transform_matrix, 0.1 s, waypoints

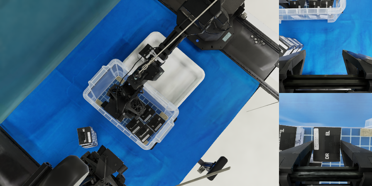R 33 58 52, -2 47 -88, 100 4 0, 47. L -86 213 269, 0 -49 -87, -100 -1 0, 69. Camera -134 134 1230, 13 -15 -98, -75 -66 0
right matrix: -0.035 0.999 -0.021 0.033 0.883 0.040 0.467 0.058 0.468 -0.002 -0.884 0.052; gripper: 0.047
left matrix: 0.006 -1.000 0.002 -0.086 -0.870 -0.006 -0.494 0.213 0.494 0.001 -0.870 0.269; gripper: 0.069

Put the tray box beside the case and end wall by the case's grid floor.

right matrix: -0.036 0.999 -0.021 0.033 0.883 0.042 0.468 0.060 0.469 -0.002 -0.883 0.052; gripper: 0.062
left matrix: 0.007 -1.000 0.001 -0.086 -0.872 -0.006 -0.490 0.213 0.490 0.003 -0.872 0.268; gripper: 0.070
